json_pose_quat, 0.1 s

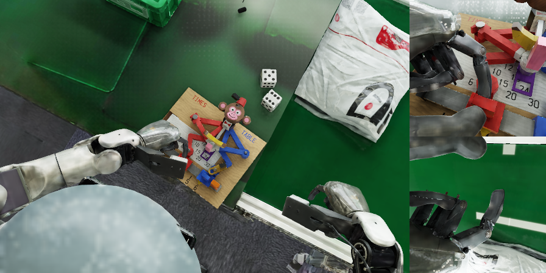R 360 -262 136, -25 23 -94, 92 37 -16, 36, tips 93 96 104, 39 147 135, 15 103 70, -4 109 76, -20 104 68. L 335 76 56, -10 -58 -81, -99 17 1, 9, tips 90 -113 94, 40 -130 128, 15 -102 70, -3 -112 70, -17 -107 70. Camera 141 -94 1157, 24 13 -96, 47 -88 0
{"right": {"position": [0.360, -0.262, 0.136], "rotation": [0.172, -0.561, -0.809, -0.023], "gripper": 0.036, "thumb": [0.093, 0.096, 0.104], "index": [0.039, 0.147, 0.135], "middle": [0.015, 0.103, 0.070], "ring": [-0.004, 0.109, 0.076], "little": [-0.020, 0.104, 0.068]}, "left": {"position": [0.335, 0.076, 0.056], "rotation": [0.240, 0.614, -0.726, 0.199], "gripper": 0.009, "thumb": [0.090, -0.113, 0.094], "index": [0.040, -0.130, 0.128], "middle": [0.015, -0.102, 0.070], "ring": [-0.003, -0.112, 0.070], "little": [-0.017, -0.107, 0.070]}}

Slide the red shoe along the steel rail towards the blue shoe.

{"right": {"position": [0.363, -0.273, 0.140], "rotation": [0.161, -0.556, -0.815, -0.014], "gripper": 0.041, "thumb": [0.093, 0.097, 0.104]}, "left": {"position": [0.333, 0.074, 0.056], "rotation": [0.242, 0.612, -0.726, 0.199], "gripper": 0.000}}
